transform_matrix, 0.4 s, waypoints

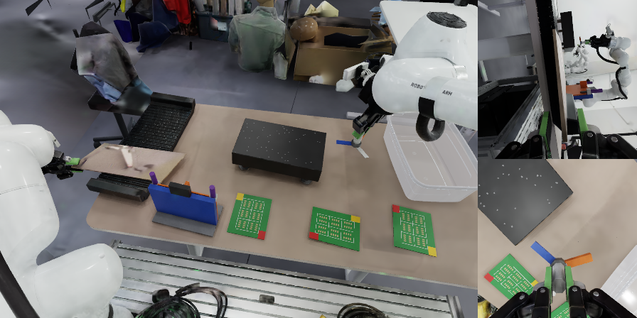R 534 -192 217, 14 15 -98, 71 -71 0, 19. L 424 670 29, 13 -99 0, 1 0 100, 36. Camera -113 37 798, 64 11 -76, 17 -99 0
right matrix: 0.694 0.705 0.143 0.534 0.690 -0.709 0.145 -0.192 0.204 -0.002 -0.979 0.217; gripper: 0.019
left matrix: 0.992 0.007 0.129 0.424 0.129 0.000 -0.992 0.670 -0.007 1.000 -0.001 0.029; gripper: 0.036

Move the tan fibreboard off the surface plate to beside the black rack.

right matrix: 0.694 0.706 0.143 0.533 0.691 -0.708 0.146 -0.208 0.204 -0.002 -0.979 0.222; gripper: 0.000
left matrix: 0.992 0.007 0.127 0.422 0.127 0.003 -0.992 0.685 -0.007 1.000 0.002 0.032
